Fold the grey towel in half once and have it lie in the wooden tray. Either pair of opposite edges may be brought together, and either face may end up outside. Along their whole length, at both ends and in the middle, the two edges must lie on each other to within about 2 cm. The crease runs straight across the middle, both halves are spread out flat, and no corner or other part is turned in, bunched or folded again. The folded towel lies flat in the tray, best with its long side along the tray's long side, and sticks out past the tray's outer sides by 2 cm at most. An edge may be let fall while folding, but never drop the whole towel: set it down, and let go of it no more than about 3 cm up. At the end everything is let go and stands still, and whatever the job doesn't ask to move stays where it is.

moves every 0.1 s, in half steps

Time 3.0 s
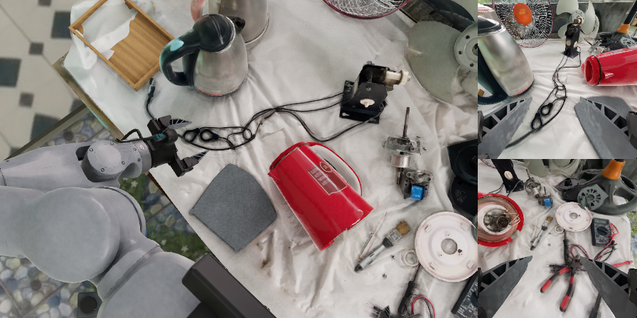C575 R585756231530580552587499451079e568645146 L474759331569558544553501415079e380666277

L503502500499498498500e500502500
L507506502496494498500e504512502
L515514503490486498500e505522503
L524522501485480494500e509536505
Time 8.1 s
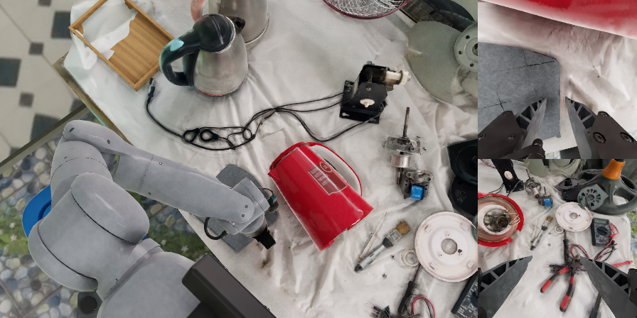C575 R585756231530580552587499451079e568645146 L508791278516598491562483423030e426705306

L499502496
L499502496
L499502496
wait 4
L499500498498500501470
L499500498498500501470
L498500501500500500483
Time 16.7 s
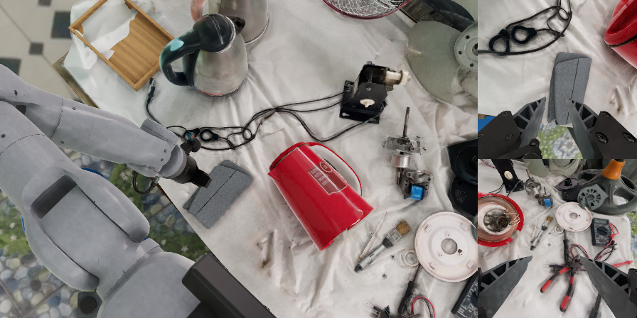C575 R585756231530580552587499451079e568645146 L472778309526597496582476448033e398662315

L501478514505506509500
L506490508
hold
hold
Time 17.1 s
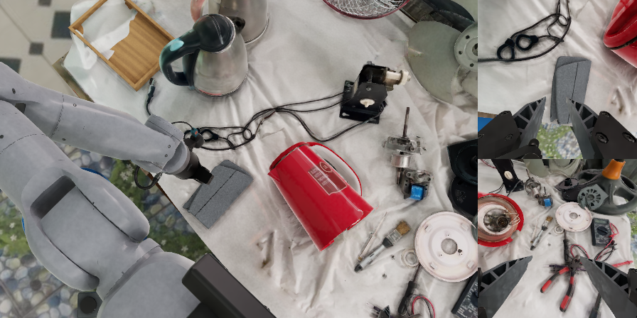C575 R585756231530580552587499451079e568645146 L472776310524597498582479446033e399661316

hold
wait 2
L505510503501502504500
L511520507502504509500
L519522510504504507500
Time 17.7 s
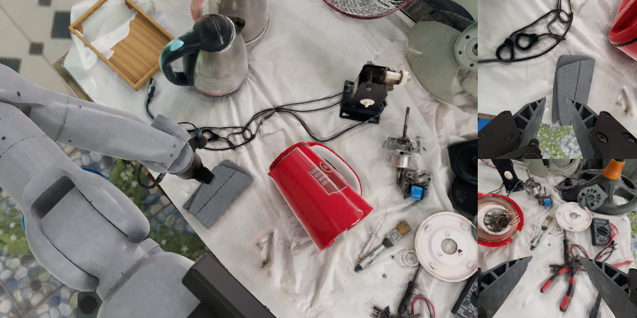C575 R585756231530580552587499451079e568645146 L473778311519598498581483444033e400666315

L520520512504504507500
L517520512504504507500
L516518510502504506500
L513514507501502504500
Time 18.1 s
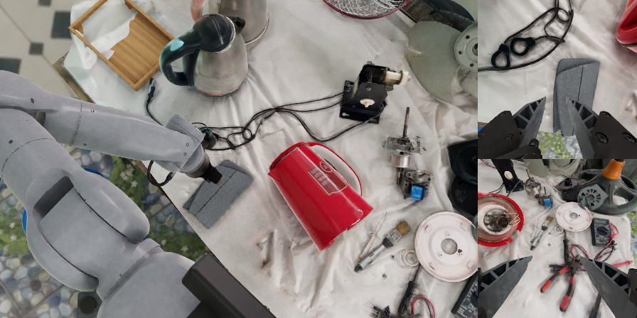C575 R585756231530580552587499451079e568645146 L476782313514599499580489442033e402673315

L509514505503502503500
L508516504
L504516502501502504500
L503514503
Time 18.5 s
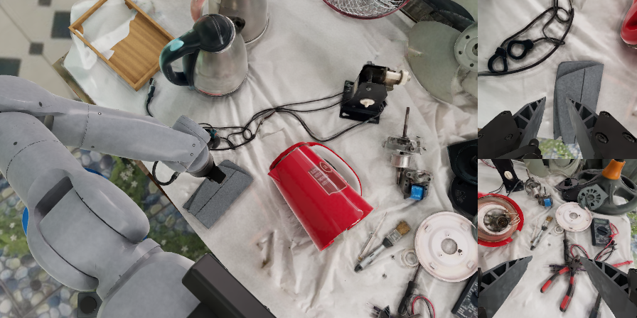C575 R585756231530580552587499451079e568645146 L477785314511599501580491440033e404677315

L507512502
L504512502500502503500
L503512500
L504512502503500503500
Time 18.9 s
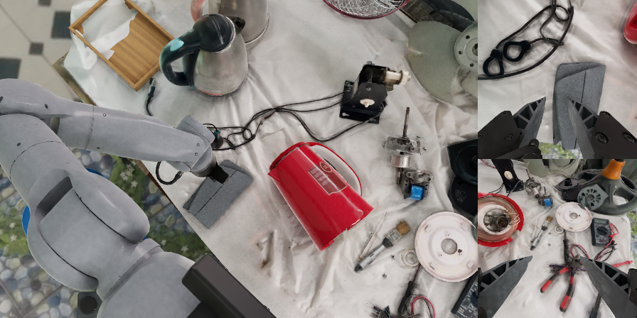C575 R585756231530580552587499451079e568645146 L478787315510600501579493440033e405680314

L501510502
L502508499
L499510498
L499512498
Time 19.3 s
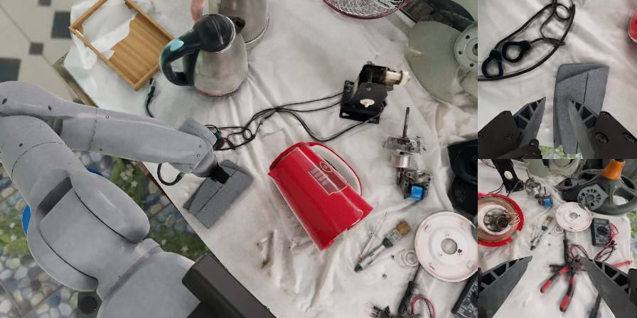C575 R585756231530580552587499451079e568645146 L478788315509600502579494440033e406681314

L499512498
L499512498
L499512498
L497514497
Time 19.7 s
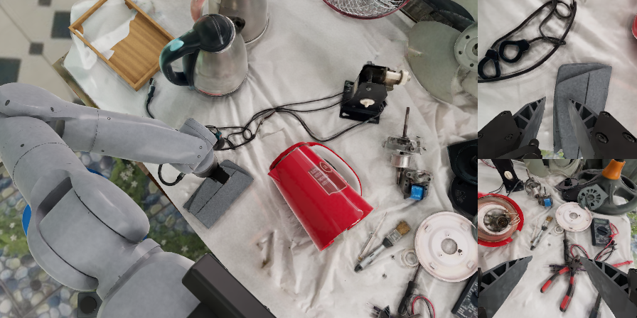C575 R585756231530580552587499451079e568645146 L478790315510600502579493440033e406682314

L497510497
L497508497
L496506495
L496504495
L496504495
L496504495
L496504495
L496504495
L496504495
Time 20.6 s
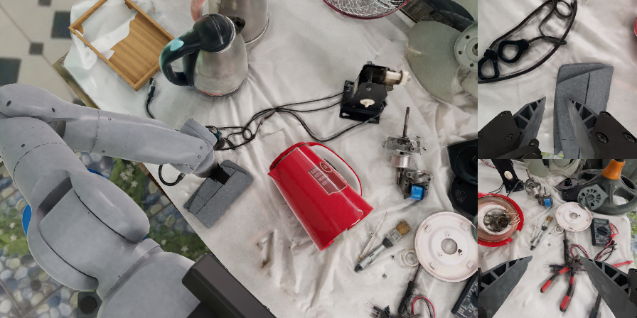C575 R585756231530580552587499451079e568645146 L478790315510600502580493440033e407683314

L496504495498500501467
L496504495498500501467
L494506499500500503480
L496506498498500501491
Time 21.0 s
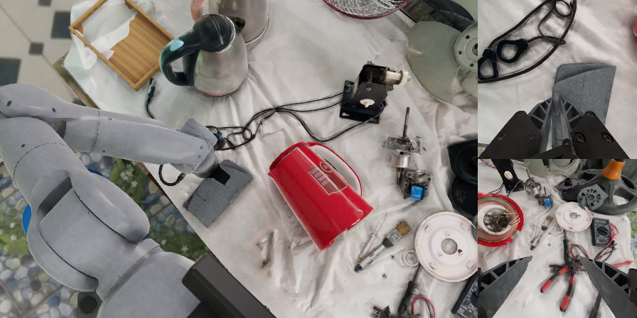C575 R585756231530580552587499451079e568645146 L479790315510600501579493440010e407683314

L496504498500500500491
L496504498500500500491
L496504495
L496504495
L495504497
L495504497
L496504495
L496504495
L495504497
L495504497
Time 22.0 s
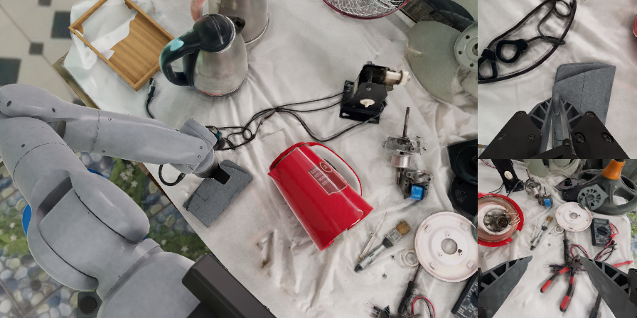C575 R585756231530580552587499451079e568645146 L479790315510599501579493440010e406682314

L496464495492492494491
L499422496486484483491
L498442507493490488491
L491484508
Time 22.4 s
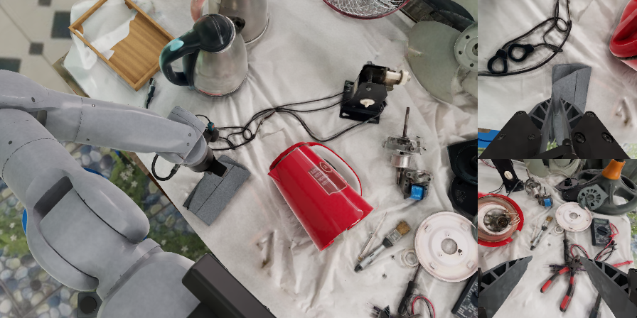C575 R585756231530580552587499451079e568645146 L479781315518598496582483446010e402673315

L496502498
hold
hold
hold
L499464498
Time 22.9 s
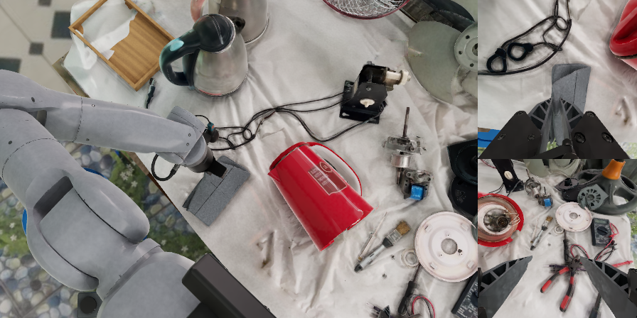C575 R585756231530580552587499451079e568645146 L478780314517598495583483446009e402671315

L499426498
L502404506
L504404507504502499491
L502442506
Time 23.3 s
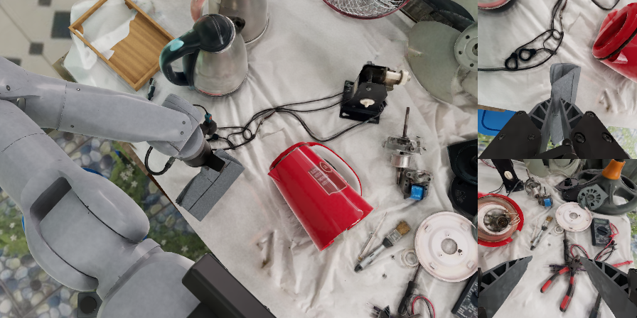C575 R585756231530580552587499451079e568645146 L478763314517598495583483446009e400660317

L502480506
hold
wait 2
L492504506498498501491e500496500
L471516524494488505491e497488500
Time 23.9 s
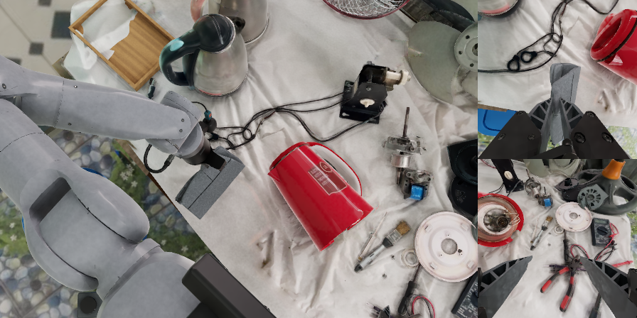C575 R585756231530580552587499451079e568645146 L477763315517598495583483448009e399658317

L440532549489474509491e496478498
L411538581489462512491e495468497
L384534608490450513491e492460494
L364522631495440509491e490456490
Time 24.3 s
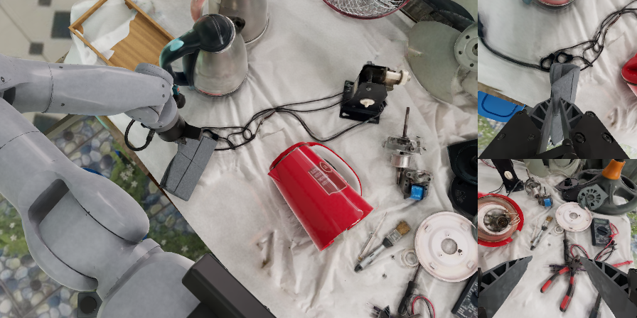C575 R585756231530580552587499451079e568645146 L460769331514599490596484477009e398652316

L348504650501434504491e489452486
L339482663508432501491e486454483
L334460667516434497491e486458480
L339442654522438495491e486462480
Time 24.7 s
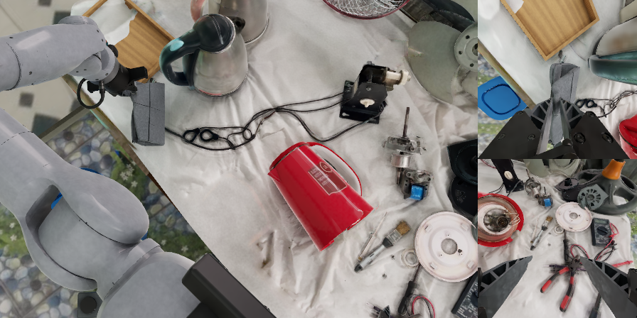C575 R585756231530580552587499451079e568645146 L429764363519598503596481523009e396643313

L352434631525448495491e489466480
L381440597522462495491e492476484
L423460558514478499491e494486489
L466484522506490501491e496496495
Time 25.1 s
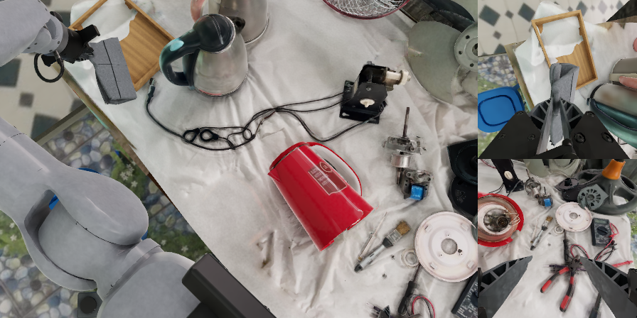C575 R585756231530580552587499451079e568645146 L409754380519596520587474541009e394639310

L494496505
hold
hold
hold
L503502516503500500491e501508504
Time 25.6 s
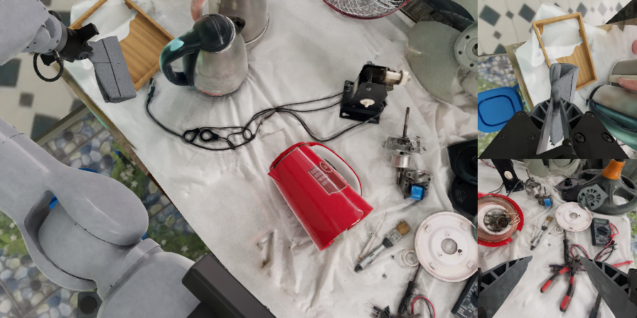C575 R585756231530580552587499451079e568645146 L409754380519596521587474542009e394640311

L513508557508496501491e508530516
L529514602517488499491e517560530
L540518628522478498491e526580535
L538526626521470494491e533594535
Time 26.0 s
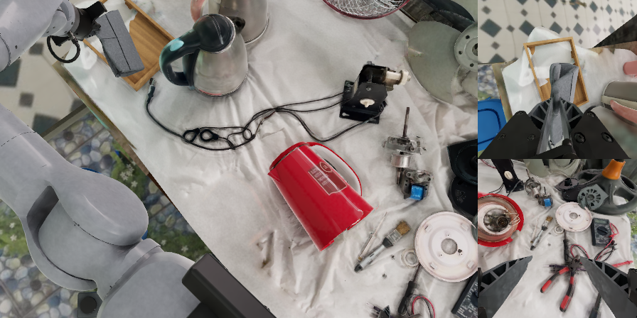C575 R585756231530580552587499451079e568645146 L412757401515593534582470549009e398651315

L534532609515464487491e540598530
L518544576508462488491e540592521
L503550539502464490491e534576511
L500540513498476494491e522548505
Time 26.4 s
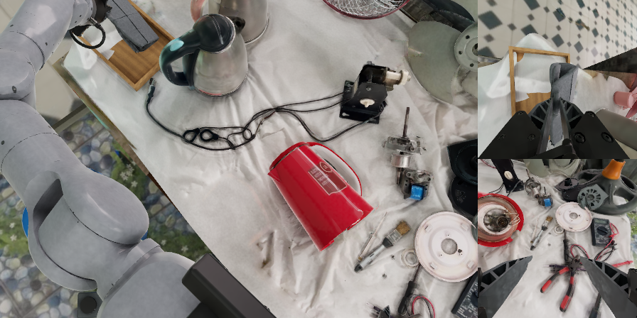C575 R585756231530580552587499451079e568645146 L415764415511590542565462565009e404667319

L502516506499492496491e511522501
L503504503
hold
hold
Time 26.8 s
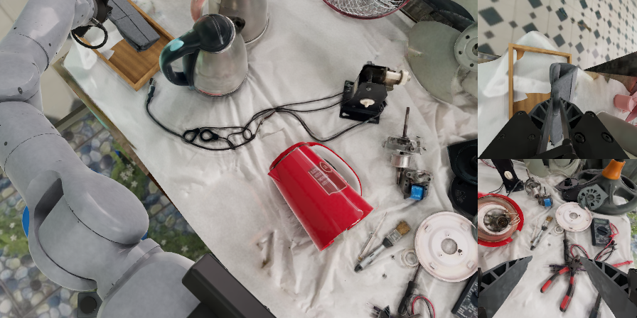C575 R585756231530580552587499451079e568645146 L415766415511590542563461567009e406669320

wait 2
L497512497
L495522494
L492530491
L494528489
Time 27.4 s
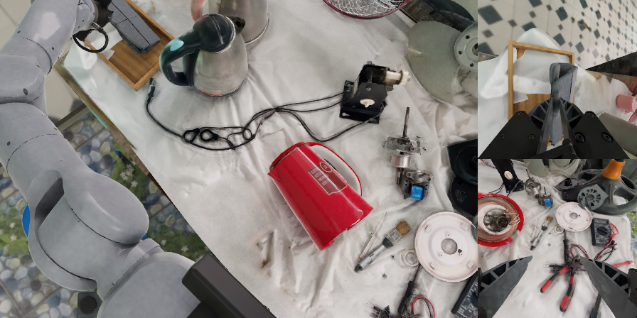C575 R585756231530580552587499451079e568645146 L414769414512590542563460567009e407671320

L491528489
L490528488
L489528486
L489526486
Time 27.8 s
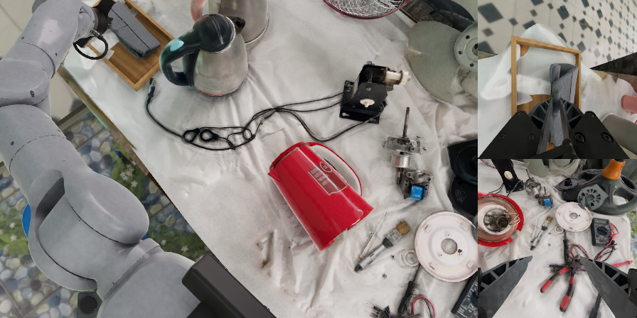C575 R585756231530580552587499451079e568645146 L413774413512590543563460567009e407674319

L488524489
L490522488
L491520489
L491518489e501518492
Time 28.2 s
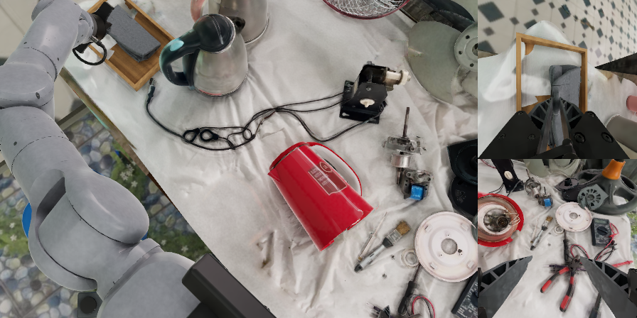C575 R585756231530580552587499451079e568645146 L411778411511590542564461566009e408676319

L492516491e501518492
L495514494
L495512494
L496508495
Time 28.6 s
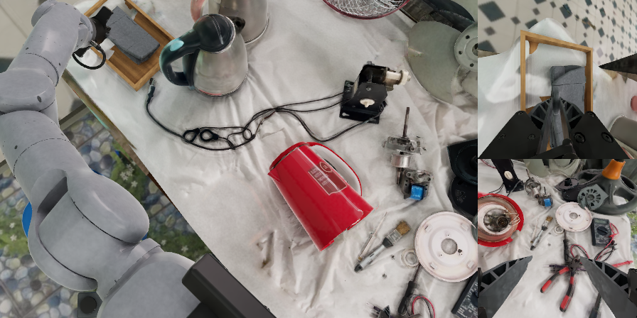C575 R585756231530580552587499451079e568645146 L410780410511590542563461567009e409679318

L496508495
L496510495
L495512494
L495510494
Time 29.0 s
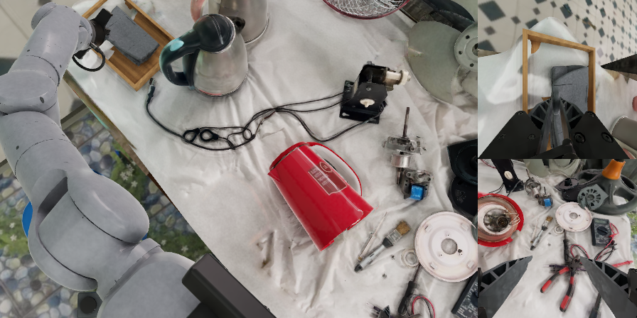C575 R585756231530580552587499451079e568645146 L409782409511590542563460567009e409680318

L496510495
L495510494
L498510494
L496510495
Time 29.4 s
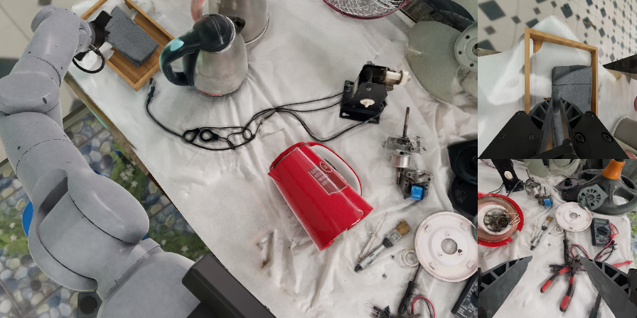C575 R585756231530580552587499451079e568645146 L409784408511590542563461567009e410681317

L495512494
L496510495
L499508496
L499504496
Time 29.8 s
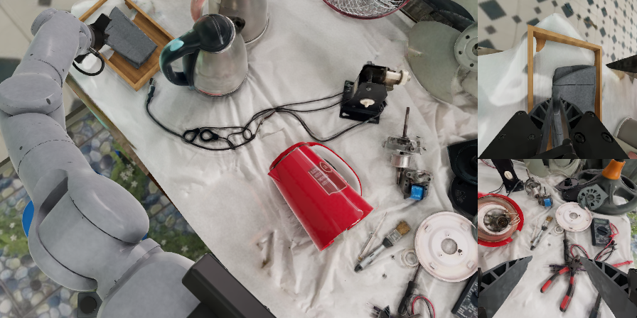C575 R585756231530580552587499451079e568645146 L408785408511590542563461567009e410682317

hold
hold
hold
hold
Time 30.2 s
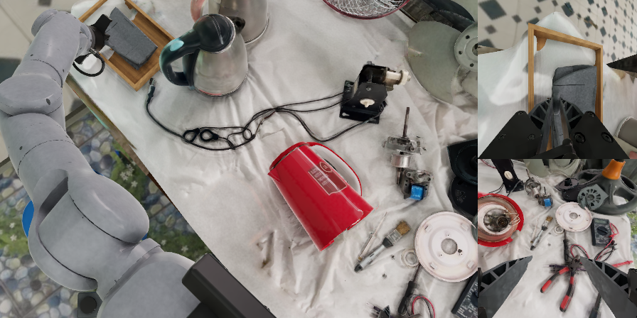C575 R585756231530580552587499451079e568645146 L408785407511590542563461567009e410681317

L495492497500498500525
L491484495500498500525
L488478492498500501519
L487474490
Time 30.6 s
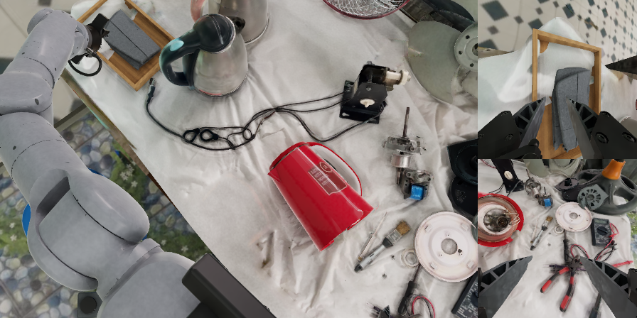C575 R585756231530580552587499451079e568645146 L407782406511590542563461568033e406677316

L487452490
L486432489
L484422490
L484422487
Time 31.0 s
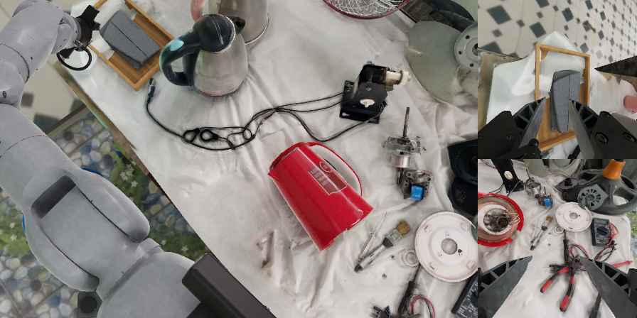C575 R585756231530580552587499451079e568645146 L405769404512590542562460568033e399663316

L488454492
L491486495
L499504496
hold
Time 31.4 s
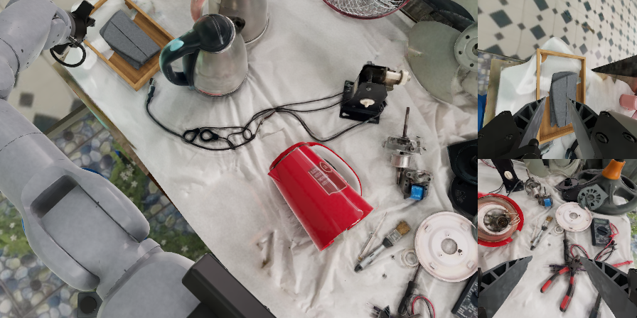C575 R585756231530580552587499451079e568645146 L403765403511590542563461567033e398657316

hold
hold
hold
hold
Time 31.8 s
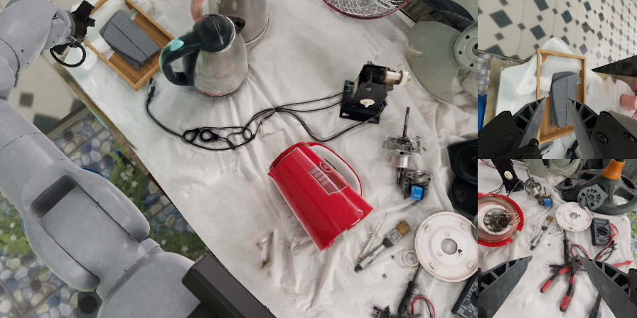C575 R585756231530580552587499451079e568645146 L403765403511590542563461567033e398657316

hold
hold
hold
hold
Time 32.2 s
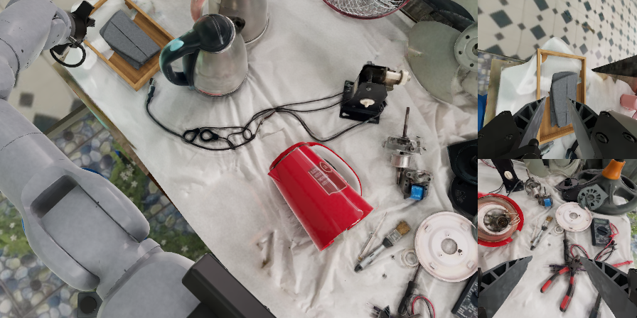C575 R585756231530580552587499451079e568645146 L403765403511590542563461567033e398657316

hold
hold
hold
hold
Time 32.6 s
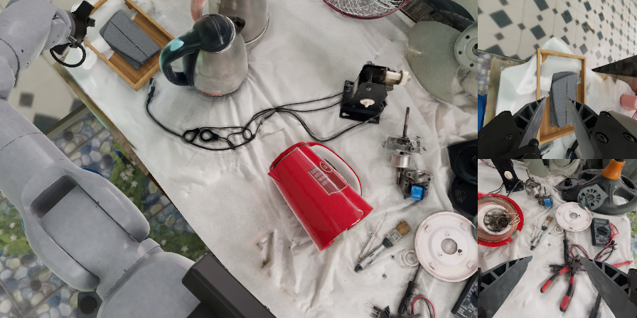C575 R585756231530580552587499451079e568645146 L403765403511590542563461567033e398657316

done
